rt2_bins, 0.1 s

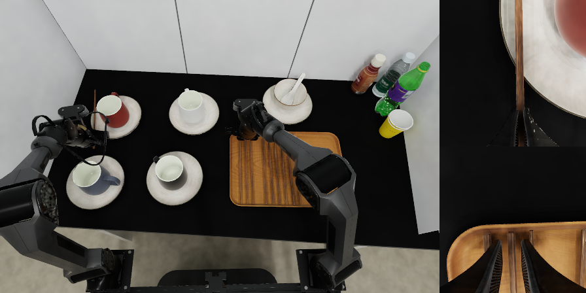R 411 -102 23, 25 0 -97, -1 -100 0, 16. L 384 410 36, 34 7 -94, 19 -98 0, 5. Camera -25 -16 832, 44 0 -90, 0 -100 0

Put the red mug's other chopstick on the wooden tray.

0 128 128 128 128 128 128 214 128 128 128 128 128 128 255
